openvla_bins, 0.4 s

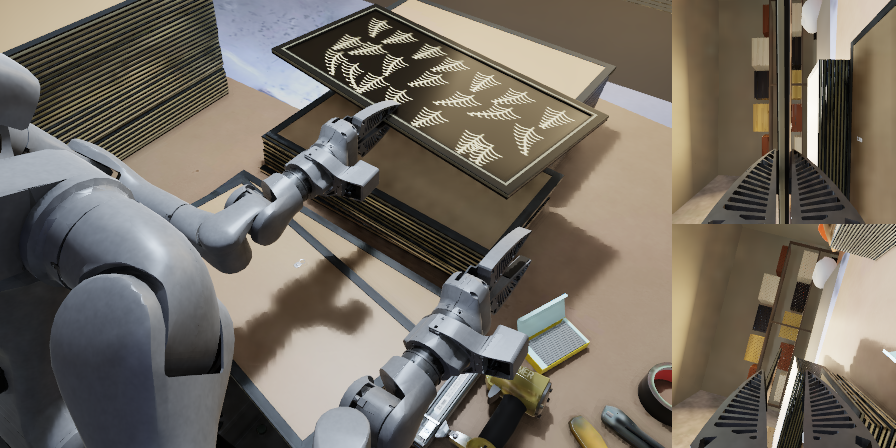R 275 39 831, 66 -58 48, 21 75 62, 49. L 101 -206 1021, 66 -58 47, 3 65 76, 15. Camera 921, 0 -68 -73

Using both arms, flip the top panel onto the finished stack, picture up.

141 141 93 112 128 114 116 94 171 148 127 121 122 0
